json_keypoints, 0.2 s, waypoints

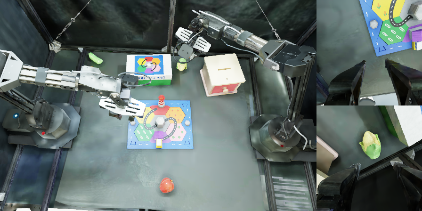R 347 -83 119, 5 17 -98, 42 89 18, 55. L 0 148 156, -1 0 -100, -19 -98 0, 31. Camera -271 19 890, 41 1 -91, 5 -100 1
{"right": {"points": [341.3, -103.9, 237.5, 331.4, -116.6, 112.8, 363.0, -49.8, 126.1]}, "left": {"points": [0.2, 148.3, 275.9, -5.3, 122.8, 156.0, 4.5, 173.3, 155.8]}}

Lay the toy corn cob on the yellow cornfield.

{"right": {"points": [341.8, -93.5, 235.4, 333.8, -108.5, 110.7, 360.1, -38.4, 123.7]}, "left": {"points": [0.2, 148.5, 276.0, -5.5, 122.2, 156.1, 4.6, 173.9, 155.9]}}
